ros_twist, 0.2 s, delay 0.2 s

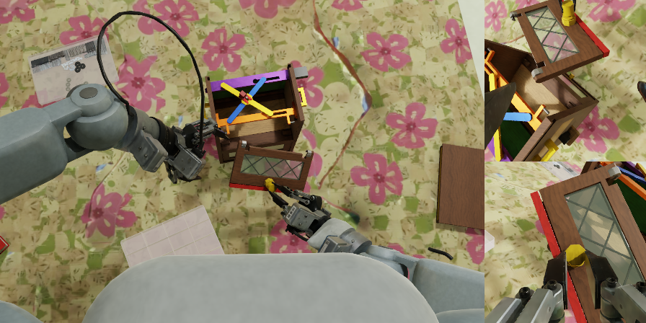R 296 -67 209, 65 61 -46, 76 -50 41, 17. L 343 57 296, -1 -58 -82, -68 60 -42, 101. Camera 97 6 1200, 26 0 -97, -2 -100 0

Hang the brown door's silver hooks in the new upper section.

right_twist: {linear: {x: 0.024, y: 0.013, z: 0.000}, angular: {x: -0.44, y: -0.31, z: 0.18}}
right_gripper: {position: 0.000}
left_twist: {linear: {x: 0.002, y: 0.128, z: 0.017}, angular: {x: -0.44, y: -0.39, z: -0.21}}
left_gripper: {position: 0.101}
